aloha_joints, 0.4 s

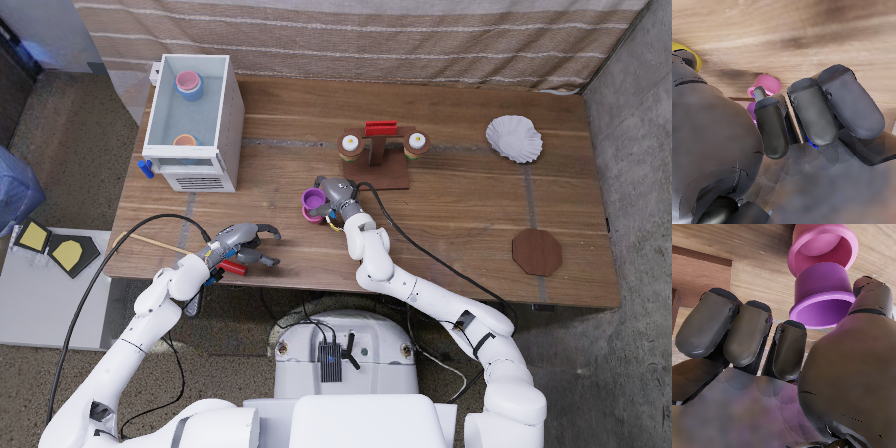R joints -23 -22 -65 -109 -42 -53 24, 571 99 100, 10 41 -91, -98 22 -1, 64, tips -57 -128 234, -59 -205 235, -22 -142 136, 2 -144 130, 17 -149 127. L joints 84 67 -6 -116 -6 -3 -16, 422 205 103, -18 -60 -78, 95 9 -29, 64, tips -79 134 216, -81 210 217, -40 149 120, -16 154 117, 1 158 112. Camera 50 49 1221, 38 0 -93, 2 -100 1
[1.471, 1.163, -0.103, -2.027, -0.099, -0.049, -0.271, 0.67, -0.079, 0.134, 0.216, -0.081, 0.210, 0.217, -0.040, 0.149, 0.120, -0.016, 0.154, 0.117, 0.001, 0.158, 0.112, -0.405, -0.386, -1.135, -1.904, -0.734, -0.931, 0.418, 0.68, -0.057, -0.128, 0.234, -0.059, -0.205, 0.235, -0.022, -0.142, 0.136, 0.002, -0.144, 0.130, 0.017, -0.149, 0.127]

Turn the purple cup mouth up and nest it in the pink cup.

[1.544, 1.243, -0.189, -2.091, 0.131, -0.045, -0.256, 0.61, -0.078, 0.136, 0.216, -0.079, 0.207, 0.217, -0.040, 0.149, 0.120, -0.016, 0.154, 0.117, 0.001, 0.158, 0.112, -0.405, -0.386, -1.135, -1.904, -0.735, -0.931, 0.418, 0.49, -0.057, -0.128, 0.234, -0.059, -0.205, 0.235, -0.022, -0.142, 0.136, 0.002, -0.144, 0.130, 0.017, -0.149, 0.127]
